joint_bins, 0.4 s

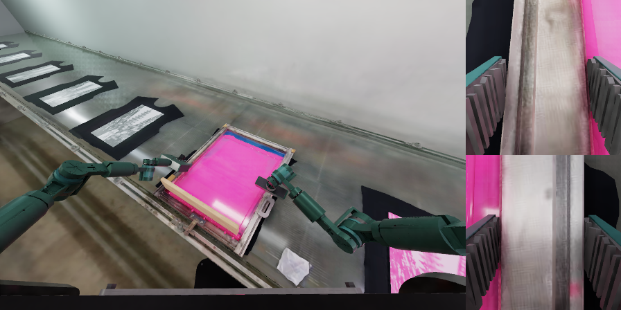R joints -73 93 72 -75 -18 81 68, 494 -212 30, 37 -19 -91, -53 -85 -4, 45. L joints 26 65 37 -42 -38 -1 -73, 692 291 33, 56 -33 -76, -53 -85 -2, 45. Torso joints 30. Base. Camera 60 -3 833, 66 0 -75, 0 -100 0

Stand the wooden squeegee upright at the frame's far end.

128 128 128 127 128 126 127 183 131 128 120 128 133 131 133 185 128 128 128 128
